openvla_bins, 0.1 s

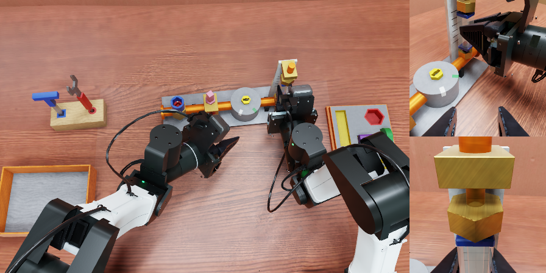R 183 -102 881, -9 -88 48, 99 -10 0, 22. L 50 -2 821, 78 -39 50, 59 73 -35, 32. Camera 896, -2 -35 -94

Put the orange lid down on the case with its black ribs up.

128 128 128 128 128 128 0 128 128 128 128 128 128 84
